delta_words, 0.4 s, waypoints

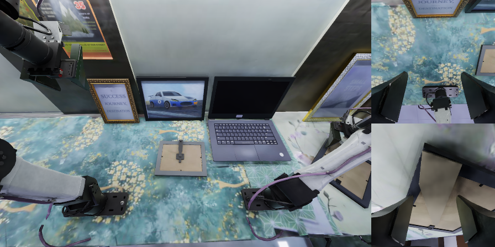R 704 525 282, 0 100 4, 89 2 -46, 70. L -346 240 337, 1 88 48, 100 -2 1, 87. Camera 555, 1 78 63, 100 -1 0

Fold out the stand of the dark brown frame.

R down 4 tipright 1 close 4
